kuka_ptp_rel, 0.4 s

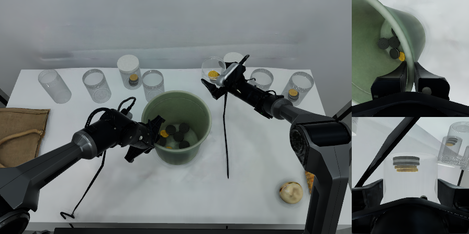R joints 2 131 -81 -56 -43 24, 557 -110 189, 72 65 -24, -69 69 -22, 82. L joints -37 95 -63 0 44 -86, 294 82 191, 26 -22 -94, -71 61 -34, 9. Camera 0 0 864, 49 2 -87, 2 -100 -2

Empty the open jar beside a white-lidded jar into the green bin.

R: PTP_REL {A1 0.13, A2 -6.24, A3 3.49, A4 -3.96, A5 -2.23, A6 -2.43}
R: GRIP(40.7)
L: GRIP(0.0)
